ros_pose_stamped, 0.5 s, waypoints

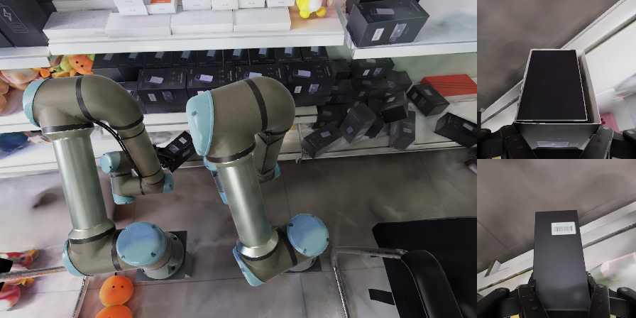R 407 -44 281, 48 -23 -84, 46 88 2, 57. L 457 258 265, 52 -49 -70, 69 72 1, 75. Camera -156 -36 1267, 49 -2 -87, -5 -100 -1
right_pose: {position: {x: 0.4073, y: -0.0438, z: 0.2812}, orientation: {x: 0.233, y: 0.931, z: -0.055, w: 0.274}}
right_gripper: {position: 0.0571}
left_pose: {position: {x: 0.4569, y: 0.2581, z: 0.2653}, orientation: {x: 0.344, y: 0.857, z: -0.140, w: 0.358}}
left_gripper: {position: 0.0746}

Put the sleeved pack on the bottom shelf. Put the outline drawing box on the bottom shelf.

right_pose: {position: {x: 0.4365, y: -0.0603, z: 0.2762}, orientation: {x: 0.088, y: 0.913, z: -0.033, w: 0.396}}
right_gripper: {position: 0.0453}
left_pose: {position: {x: 0.4725, y: 0.2493, z: 0.2633}, orientation: {x: 0.179, y: 0.906, z: -0.074, w: 0.376}}
left_gripper: {position: 0.0742}
